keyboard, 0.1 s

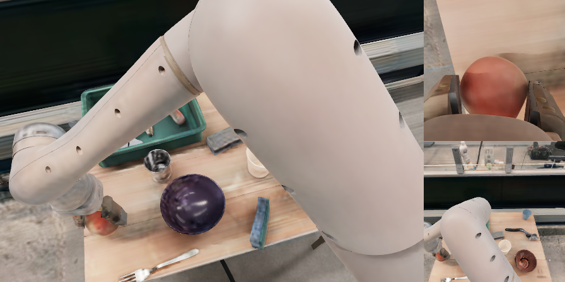R -265 683 220, 0 100 -1, 99 0 12, 91. Camera 736, 0 83 56, 100 0 0

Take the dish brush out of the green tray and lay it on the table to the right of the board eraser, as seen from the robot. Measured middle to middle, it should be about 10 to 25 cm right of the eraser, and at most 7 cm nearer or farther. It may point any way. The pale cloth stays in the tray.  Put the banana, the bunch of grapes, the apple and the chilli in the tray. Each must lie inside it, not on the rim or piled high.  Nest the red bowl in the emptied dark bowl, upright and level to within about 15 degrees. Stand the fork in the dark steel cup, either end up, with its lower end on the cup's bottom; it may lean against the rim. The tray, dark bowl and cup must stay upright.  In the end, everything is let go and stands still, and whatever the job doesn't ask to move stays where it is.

> d5 r7 w12 q1 x40
